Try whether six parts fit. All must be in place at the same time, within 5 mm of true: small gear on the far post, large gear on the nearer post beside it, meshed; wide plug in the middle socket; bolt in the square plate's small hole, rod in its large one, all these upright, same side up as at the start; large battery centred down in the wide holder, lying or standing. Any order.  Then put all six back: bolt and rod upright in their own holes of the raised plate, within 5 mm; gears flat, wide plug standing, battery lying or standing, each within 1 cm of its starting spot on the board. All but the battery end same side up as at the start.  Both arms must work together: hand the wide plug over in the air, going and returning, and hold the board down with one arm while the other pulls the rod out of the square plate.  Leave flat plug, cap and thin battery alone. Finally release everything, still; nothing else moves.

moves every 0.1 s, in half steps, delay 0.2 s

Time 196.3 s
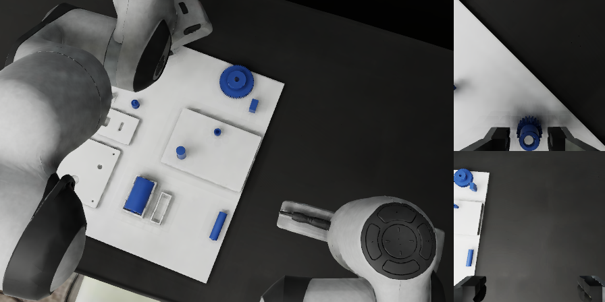C577 R541719273503599511596500471077e533611165 L470773359499600500592501539031e440648273

L500500500500500500490
L500500500500500500493
L500500500500500500493
L500500500500500500493
L500492500
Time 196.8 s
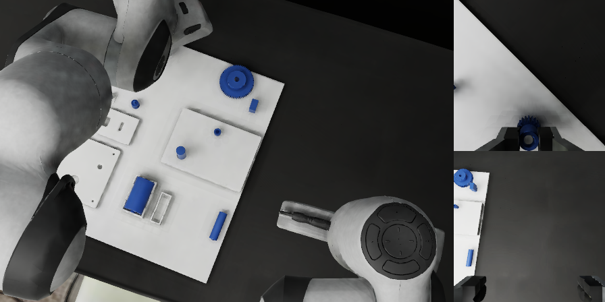C577 R541719273503599511596500471077e533611165 L470773359499600500592501539015e440648273

L500484500
L500474500
L500466500
L499452498
L499444498
L519446482
L538452465
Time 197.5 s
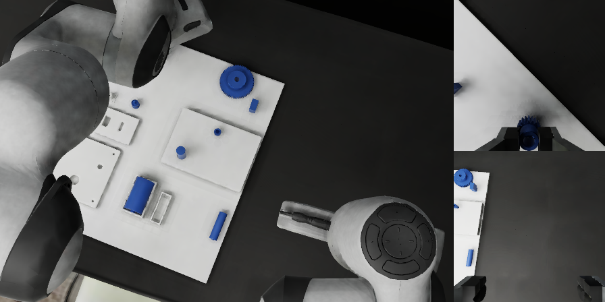C577 R541719273503599511596500471077e533611165 L470769359499600499592501539015e440647271

L573468434
L596482405
L602498394
L594506397
L555522428504496505490
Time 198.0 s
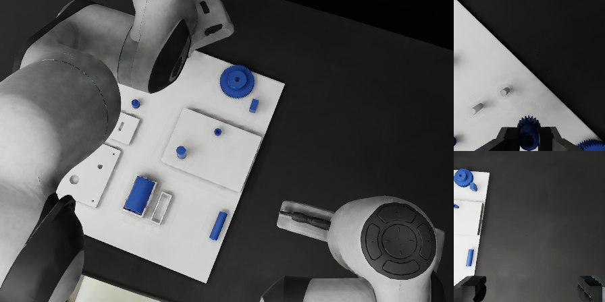C577 R541719273503599511596500471077e533611165 L484764351501600498593500537015e442643267

L518534460506496504490
L491534484507496501490
L484532498507494501490
L485526500507494501490
L491520499507496501490
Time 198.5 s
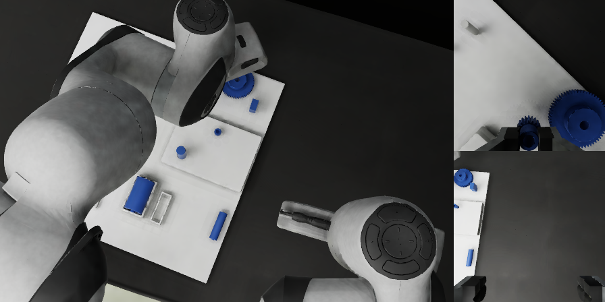C577 R541719273503599511596500471077e533611165 L492769342500600497593501537015e447644264

L495514498507496501490
L497510497507496501490
L497506499504496500490
L497504499504496500490
L497504499504496500490
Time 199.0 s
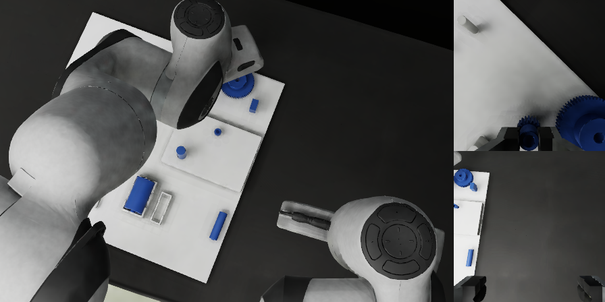C577 R541719273503599511596500471077e533611165 L491771342500600498593501537015e448645265

L497504499504496500490
L497504497504496500490
L497504497
L499502496
hold
hold
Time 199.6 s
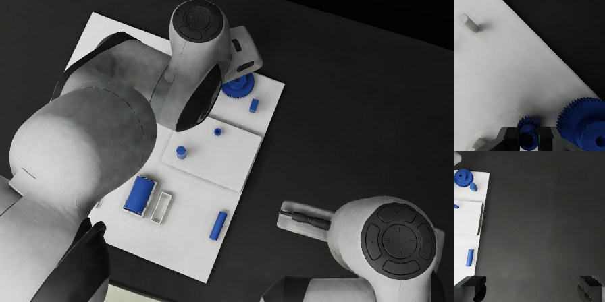C577 R541719273503599511596500471077e533611165 L491772342500600500592500539015e448645265

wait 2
L500500500
L500502500
L500504500
L500508500
L500508500
L500506500
L501506502500502500518
L501506502500502500518
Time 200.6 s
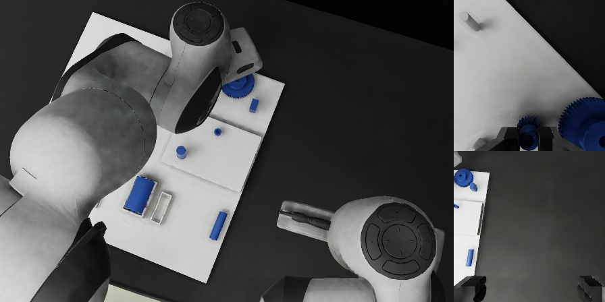C577 R541719273503599511596500471077e533611165 L491772342499600500592501539015e448645265

L501506502500502500516
L501504502
hold
hold
hold
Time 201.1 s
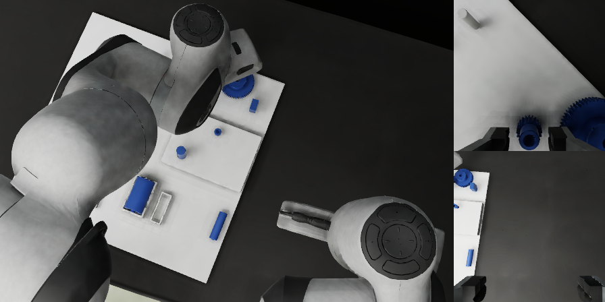C577 R541719273503599511596500471077e533611165 L491773342499600500592501539032e448645265

hold
L501484504
L501470504
L498432494500498500500
L492398486500494500500
L465406445498476501540
L438428406497460503540
L418458371495448504531
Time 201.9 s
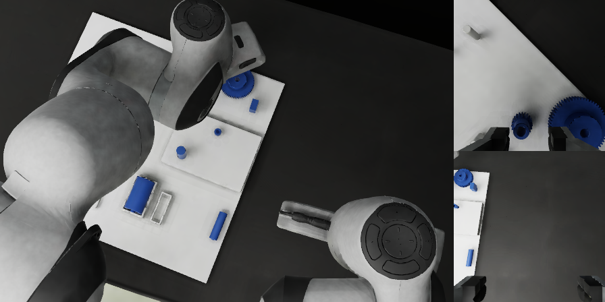C577 R541719273503599511596500471077e533611165 L492766343501600502592498540039e447642263

L409476355497442503510
L410482351498438501500
L410482353499438498500
L411480355499436498500
L412478357501436497500
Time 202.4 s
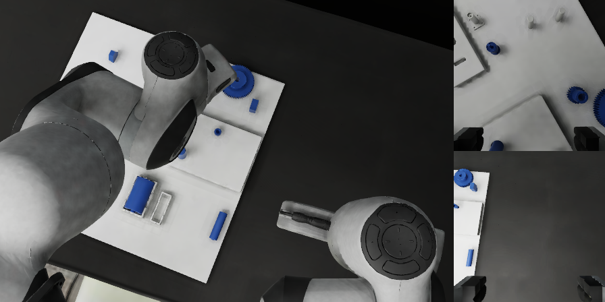C577 R541719273503599511596500471077e533611165 L481762325498600501576501565075e441630252

L415478360500436496500
L418478361500438496500
L437498392499452496500
L455518421499466496500
L472524453499478496500
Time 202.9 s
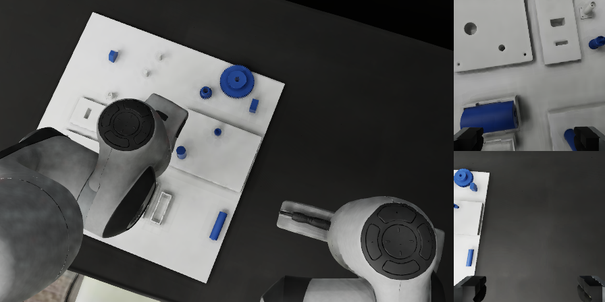C577 R541719273503599511596500471077e533611165 L466761301497600501546501589075e435621241

L485524474499486498500
L494516485499492498500
L496510491499494498500
L495506493499494498500
L493504494
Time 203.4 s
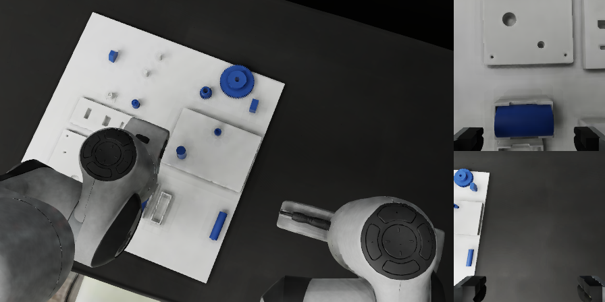C577 R541719273503599511596500471077e533611165 L463765296498600501540500592075e434620240

L491504495
L493504494
L493502494
L494502496
L497500497
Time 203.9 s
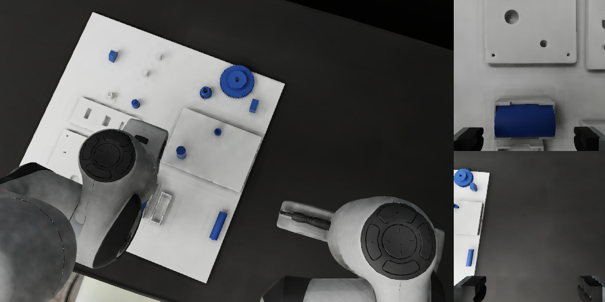C577 R541719273503599511596500471077e533611165 L463765296499600500538500593075e434620240

hold
hold
hold
hold
L500512500
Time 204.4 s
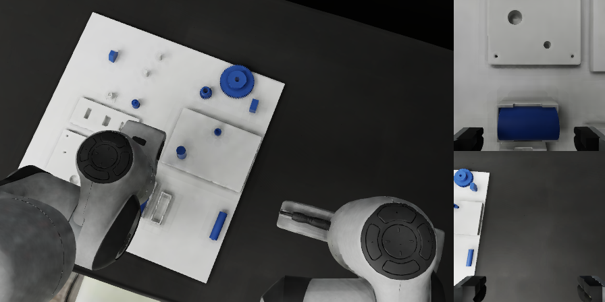C577 R541719273503599511596500471077e533611165 L462765295499600500538500593075e435621240

L499524498
L499530498
L498532501
L499524503
L501516504
L505508507
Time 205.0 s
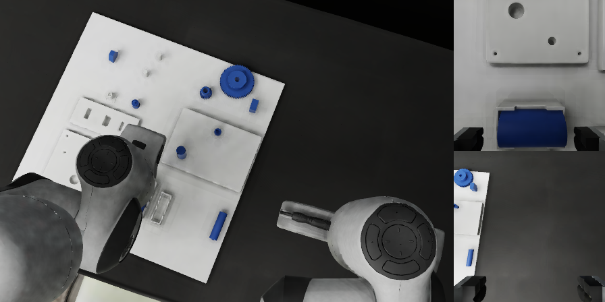C577 R541719273503599511596500471077e533611165 L462769294499600500538500593075e436622242

L505504507
L506504509
L506504509
L506504509
L504504505
L501504504
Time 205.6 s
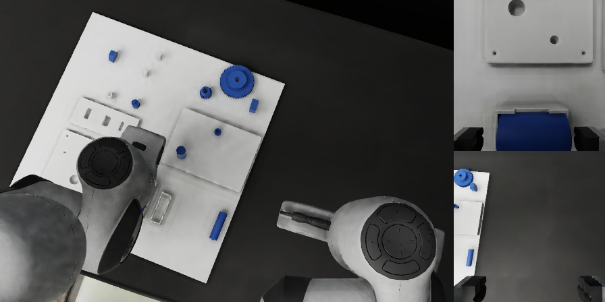C577 R541719273503599511596500471077e533611165 L462769295499600500538500593075e437623243

hold
hold
hold
hold
hold
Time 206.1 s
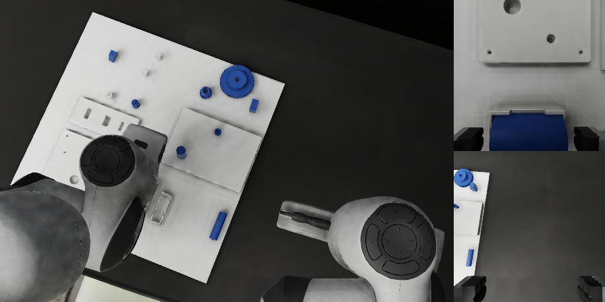C577 R541719273503599511596500471077e533611165 L462770295499600500538500593075e438623244

L501498497500500500471
L501498497500500500471
L501498497500500500484
L499498498500500500490
L499498498500500500490
L499498498500500500490
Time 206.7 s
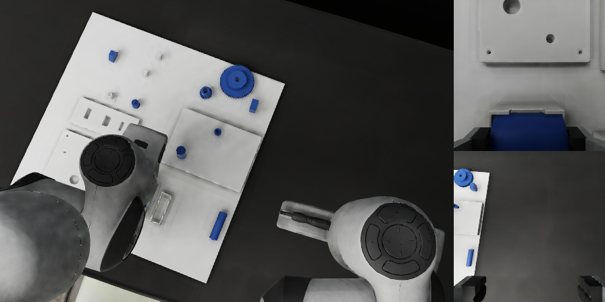C577 R541719273503599511596500471077e533611165 L462770295499600500538500593058e437623243

L499490498
L499482498
L499470498
L499460498
L503446497
L504434494
L546444475502496499490
L584458457502494499490
L616476440500492500490
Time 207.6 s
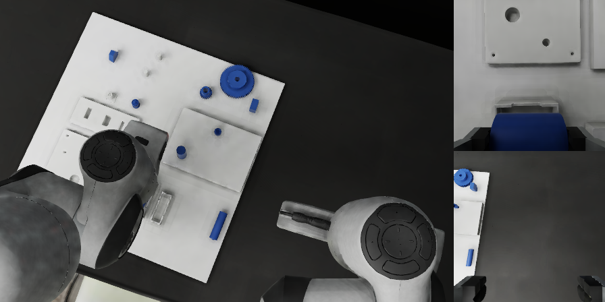C577 R541719273503599511596500471077e533611165 L464764295499600500539500592058e436621239

L630492432499492503490
L597520452499494503490
L560546473500494504490
L522552495500494504490
L503550507501494504490
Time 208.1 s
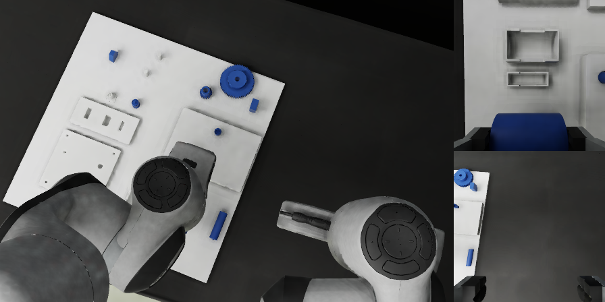C577 R541719273503599511596500471077e533611165 L484762284501600500538500593058e439620234

L500538511503494501490
L503526512
L504516511
L506508509
L506504509
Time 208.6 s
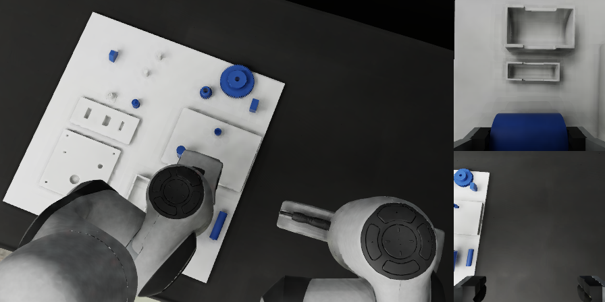C577 R541719273503599511596500471077e533611165 L484769284498600499535501594058e444624237

L505504507
L503504507
L502504506
L501504504
hold
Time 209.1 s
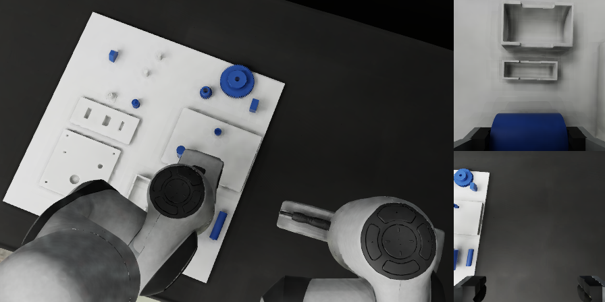C577 R541719273503599511596500471077e533611165 L484769285499600500535500594058e445624237

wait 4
L500502500
L498504501
L498506501
L498508501
L498506501
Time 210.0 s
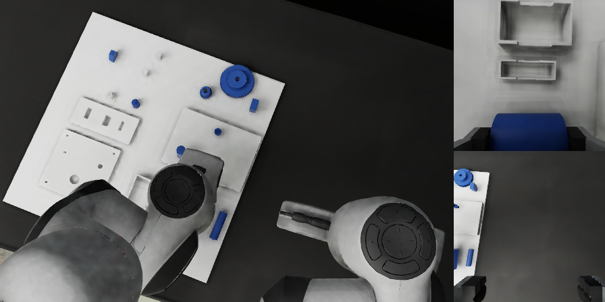C577 R541719273503599511596500471077e533611165 L484770285499600500534500594058e445625238

L498504501
L501502502501502502521
L501502502501502502521
L501502502501502502517
hold
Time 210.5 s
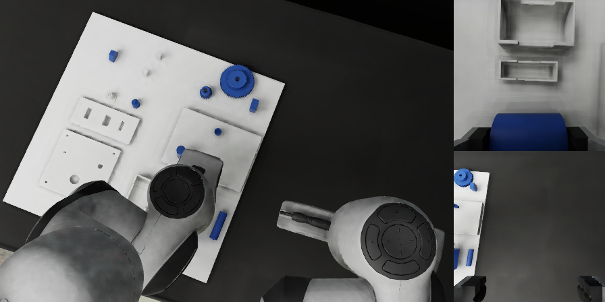C577 R541719273503599511596500471077e533611165 L484770285499600500534500594070e446625238

hold
hold
hold
hold
L498486501
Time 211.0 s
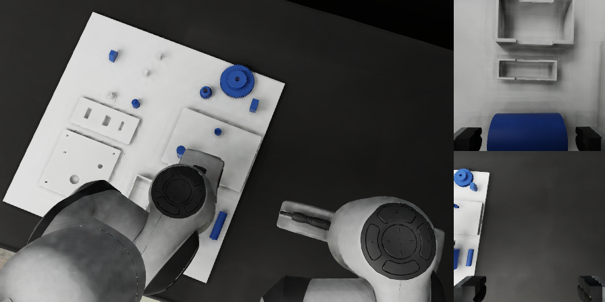C577 R541719273503599511596500471077e533611165 L485771285499600500535500594078e446625238

L498474501
L497440499
L497408497497500499500
L481384506496516500500
L462374513495530498500
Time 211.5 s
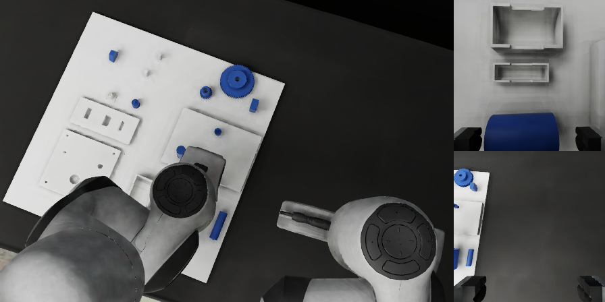C577 R541719273503599511596500471077e533611165 L485768287498600502537499593078e445624237

L444374521495542498500
L432382523495552498500
L425388524495556498500
L425390524495558498500
L431398521495556498500
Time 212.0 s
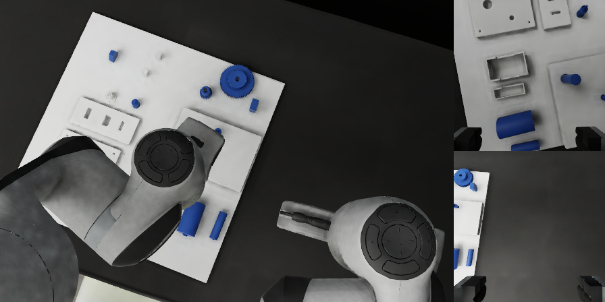C577 R541719273503599511596500471077e533611165 L480749294498600502558499582078e428616231

L436406517495552498500
L450426509495540498500
L463444504497530499500
L477466496497518499500
L484480493498510501500
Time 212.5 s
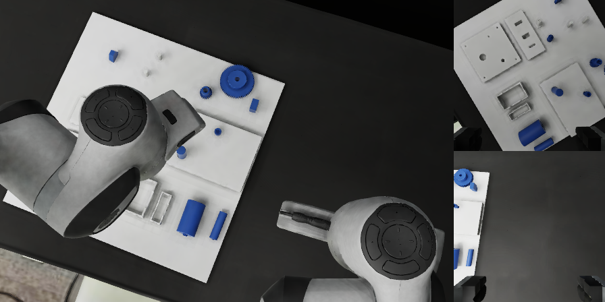C577 R541719273503599511596500471077e533611165 L470733301499600501581500559078e413612226

L487488490
L487492490
L490492491
L490492491
L490492491
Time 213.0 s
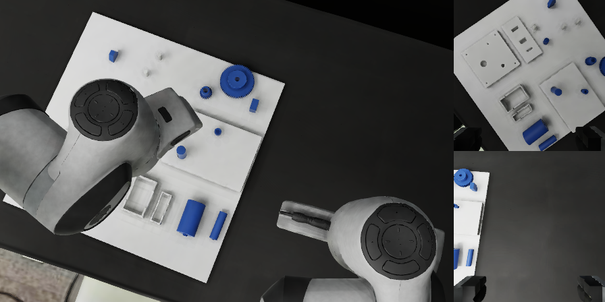C577 R541719273503599511596500471077e533611165 L468730301499600501584500554078e409611224

L493492492
L495496493
L500498494
L500502494
L500504496
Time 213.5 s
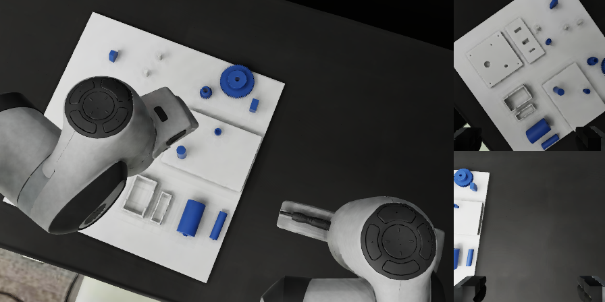C577 R541719273503599511596500471077e533611165 L467729301499600501584500554078e408611223

hold
hold
hold
hold
hold
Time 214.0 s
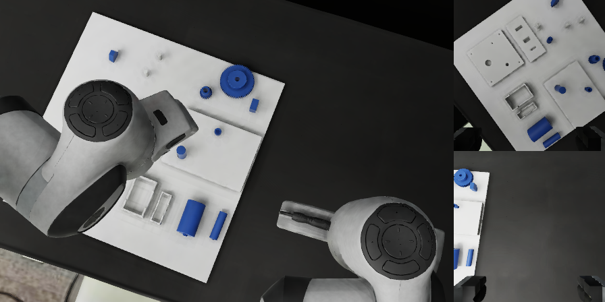C577 R541719273503599511596500471077e533611165 L467729300499600500584501554078e408611223

hold
hold
hold
hold
hold
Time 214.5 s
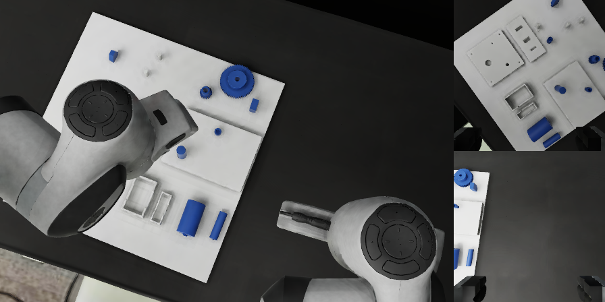C577 R541719273503599511596500471077e533611165 L467729300499600500584501554078e408611223

hold
hold
hold
hold
hold
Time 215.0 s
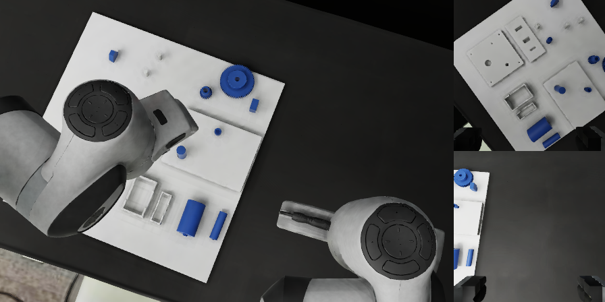C577 R541719273503599511596500471077e533611165 L467729300499600501584500554078e408611223

done
